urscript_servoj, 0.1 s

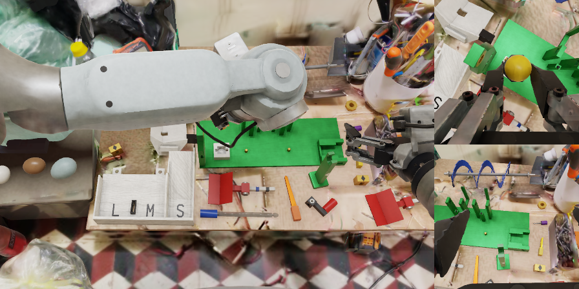R joints -80 37 16 137 60 -30 40, 422 -212 286, 81 12 -57, 14 -99 0, 92. L joints -10 -71 66 -92 -137 -21 -85, 492 42 169, 33 19 -92, 52 -86 0, 25. Camera 103 46 844, 44 1 -90, 1 -100 -1
servoj([-1.3975, 0.6520, 0.2852, 2.3842, 1.0510, -0.5273, 0.7039]) # right
rq_move(0) # right
servoj([-0.1746, -1.2365, 1.1476, -1.6023, -2.3953, -0.3655, -1.4859]) # left
rq_move(187) # left

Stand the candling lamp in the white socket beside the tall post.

servoj([-0.1423, -1.2801, 1.1885, -1.5128, -2.4106, -0.4505, -1.4424]) # left
rq_move(255) # left
